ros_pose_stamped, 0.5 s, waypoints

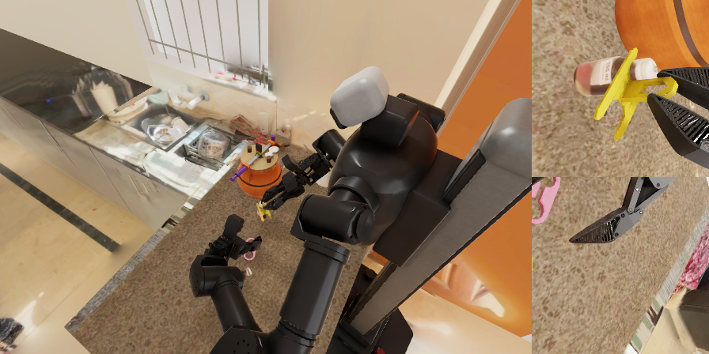R 314 100 131, 43 66 -61, 84 -55 0, 23. L 304 193 63, 15 -80 -58, -99 -13 -7, 73. Camera -93 565 987, 43 -50 -75, -76 -65 0
right_pose: {position: {x: 0.3143, y: 0.0999, z: 0.1305}, orientation: {x: -0.789, y: -0.427, z: -0.388, w: 0.211}}
right_gripper: {position: 0.0227}
left_pose: {position: {x: 0.3041, y: 0.1931, z: 0.0634}, orientation: {x: 0.659, y: -0.595, z: 0.366, w: 0.280}}
left_gripper: {position: 0.0726}

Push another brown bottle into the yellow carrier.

right_pose: {position: {x: 0.3144, y: 0.0999, z: 0.1305}, orientation: {x: -0.789, y: -0.426, z: -0.388, w: 0.212}}
right_gripper: {position: 0.0000}
left_pose: {position: {x: 0.2515, y: 0.2894, z: 0.0925}, orientation: {x: 0.653, y: -0.746, z: 0.115, w: 0.061}}
left_gripper: {position: 0.0729}
